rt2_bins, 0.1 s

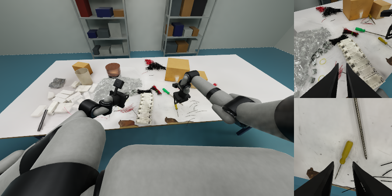R 564 -159 58, 9 11 -99, 34 -94 -8, 37. L 498 187 183, 77 -43 -48, -49 -87 0, 15. Base. Camera 61 58 631, 69 1 -73, 2 -100 1

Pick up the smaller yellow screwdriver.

0 126 122 119 124 133 126 148 128 128 128 128 128 128 212 128 128 128
